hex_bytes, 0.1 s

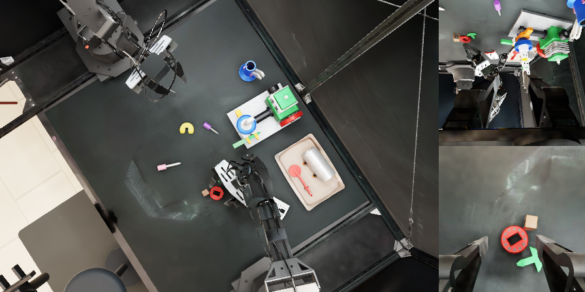R -2 1014 -111, -41 85 -33, -64 0 77, 60. L -107 826 183, 63 64 -44, 62 -8 78, 32. Camera 1059, 0 100 4, 100 0 0

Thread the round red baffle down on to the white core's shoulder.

7FE7FE7F37F97F28021808E576A7848928B082C813
